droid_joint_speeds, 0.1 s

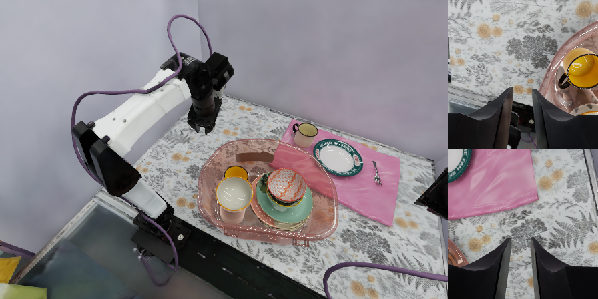R joints -7 75 76 -50 4 10, 326 -350 234, 64 -16 -75, -30 -95 -5, 21. L joints -14 82 94 -82 -18 -21, 265 280 260, 41 22 -88, 22 -97 -14, 23. Camera -123 4 726, 57 29 -77, 46 -89 1

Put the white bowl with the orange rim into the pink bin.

[0.00, 0.00, 0.00, 0.00, 0.00, 0.00, 0.76, 0.21, 0.06, -0.04, 0.07, 0.01, -0.11, 0.75]
